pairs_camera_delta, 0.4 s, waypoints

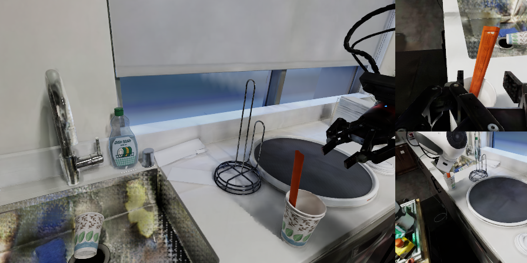R 303 54 480, -82 57 -9, -37 -40 84, 50. Camera 477, 5 -90 -42

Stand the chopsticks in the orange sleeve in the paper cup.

done
